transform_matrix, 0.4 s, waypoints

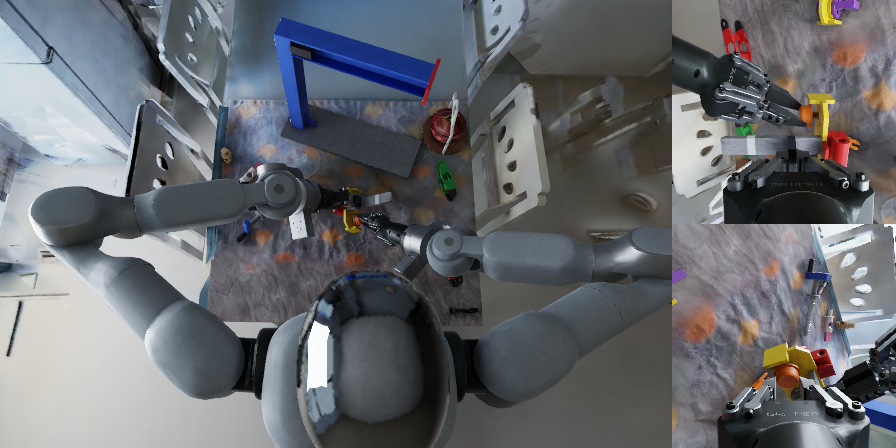R 355 -22 145, 46 59 -66, 40 53 75, 27. L 387 -5 190, 25 -55 -79, 0 82 -57, 10. Camera -8 28 1217, 31 1 -95, 2 -100 -1
right matrix: -0.793 0.395 0.464 0.355 0.609 0.525 0.594 -0.022 -0.009 0.753 -0.657 0.145; gripper: 0.027
left matrix: -0.967 0.001 0.253 0.387 -0.144 0.820 -0.554 -0.005 -0.209 -0.573 -0.793 0.190; gripper: 0.010

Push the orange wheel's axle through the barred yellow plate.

right matrix: -0.793 0.395 0.464 0.355 0.609 0.526 0.593 -0.015 -0.010 0.753 -0.658 0.140; gripper: 0.000
left matrix: -0.967 0.002 0.253 0.387 -0.143 0.820 -0.554 -0.005 -0.208 -0.572 -0.793 0.190; gripper: 0.000
